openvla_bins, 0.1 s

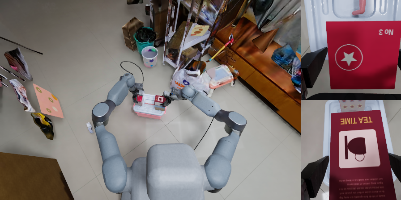R 90 6 1307, -61 22 76, 19 -89 41, 80. L -104 -10 1367, 18 45 88, -19 89 -41, 86. Camera 1492, -1 -42 -91

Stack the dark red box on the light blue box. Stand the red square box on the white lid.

128 128 128 128 127 129 205 127 128 128 128 128 128 218
